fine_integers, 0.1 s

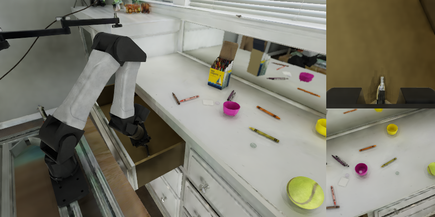R 312 127 -207, 46 44 -77, 88 -35 32, 12. Camera 30 -409 400, 48 68 -56, 82 -58 0
31212,12677,-20681,-22967,-17429,-10334,1204

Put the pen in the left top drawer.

30965,12903,-20905,-22829,-17427,-10317,2981
